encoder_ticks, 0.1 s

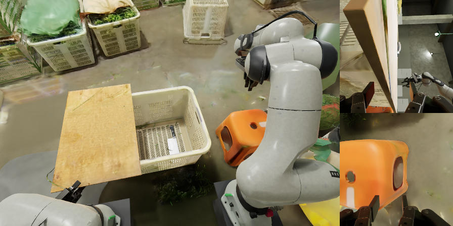R joints -10 49 -17 -83 6 114 -116, 573 -579 396, -31 1 -95, 95 -2 -31, 40. L joints -22 -73 148 -143 11 118 55, 176 401 350, 74 -68 -1, -1 -2 100, 61. Camera -48 19 1205, 54 -9 -84, -17 -99 0
1937,2605,1851,1103,2120,3342,731,40,1796,1218,3729,422,2170,3385,2674,61

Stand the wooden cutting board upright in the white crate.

1937,2605,1851,1103,2120,3342,731,40,1793,1193,3748,397,2184,3436,2668,61
